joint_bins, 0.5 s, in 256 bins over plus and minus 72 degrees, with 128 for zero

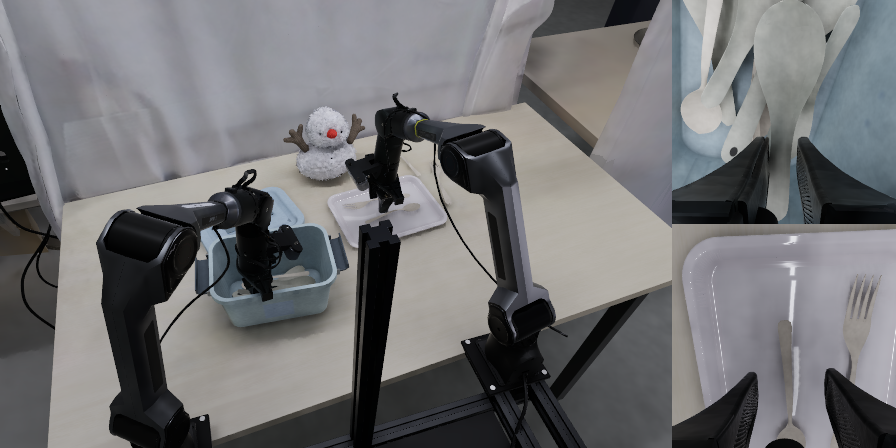R joints 10 125 -96 5 65 -87, 428 -211 65, 0 8 -100, 100 8 1, 43. L joints -38 108 -67 2 60 44, 254 114 67, -7 10 -99, -99 -13 6, 19. Camera -323 118 838, 66 -20 -72, -29 -96 0

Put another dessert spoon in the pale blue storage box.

128 128 128 128 128 128 111 128 128 128 129 128 128 90
